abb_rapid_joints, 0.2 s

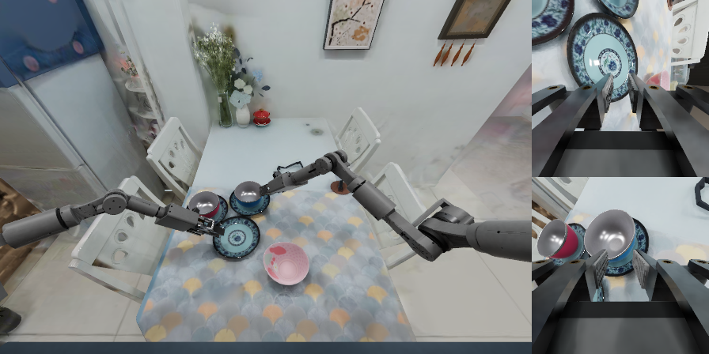R joints -53 95 74 -76 31 65 15, 626 3 113, 41 47 -78, 43 -85 -30, 34. L joints 57 66 -47 -92 -78 46 -35, 462 172 88, 10 -71 -70, -17 -70 69, 20. Torso joints 134. Base. Camera 58 0 743, 72 1 -69, 0 -100 -1
T_ROB_R: MoveAbsJ [-53.1,95.0,73.9,-76.4,31.2,64.6,14.8], vmax, fine, tool0;
T_ROB_R: g_MoveTo 34.4;
T_ROB_L: MoveAbsJ [57.1,65.8,-46.7,-91.9,-77.6,46.0,-35.2], vmax, fine, tool0;
T_ROB_L: g_MoveTo 20.2;
Set_torso [134.0];
Set_base [0.0,0.0,0.0];

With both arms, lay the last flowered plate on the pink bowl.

T_ROB_R: MoveAbsJ [-55.6,93.7,77.0,-75.9,42.1,67.3,12.0], vmax, fine, tool0;
T_ROB_R: g_MoveTo 21.6;
T_ROB_L: MoveAbsJ [60.8,65.8,-51.9,-85.7,-84.6,46.5,-28.3], vmax, fine, tool0;
T_ROB_L: g_MoveTo 22.3;
